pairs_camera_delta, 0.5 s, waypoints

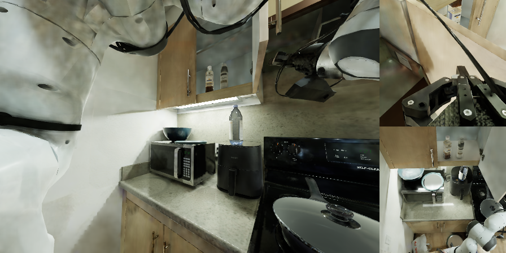R 301 -234 422, -20 -44 88, -97 -4 -24, 0. Camera 359, 1 -100 6

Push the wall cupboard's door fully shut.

position x=-62 y=-5 z=+30 rotation rx=-1.8 ry=+2.9 rz=-0.9 grip=+1
